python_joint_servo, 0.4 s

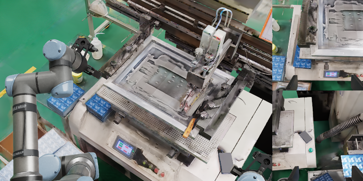R joints -72 -53 -111 -77 80 15, 374 -371 648, 51 -1 -86, -1 -100 1, 88. L joints -43 -55 -111 -83 70 38, 383 388 627, 48 2 -87, 8 -100 2, 87. Camera -191 -323 1757, 45 36 -82, 63 -78 0
right.servo_j([-1.257, -0.920, -1.940, -1.342, 1.404, 0.268])
right.gripper.move(0.088)
left.servo_j([-0.750, -0.955, -1.936, -1.445, 1.224, 0.666])
left.gripper.move(0.087)

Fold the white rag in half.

left.servo_j([-0.691, -1.226, -1.934, -1.197, 1.337, 0.278])
left.gripper.move(0.071)
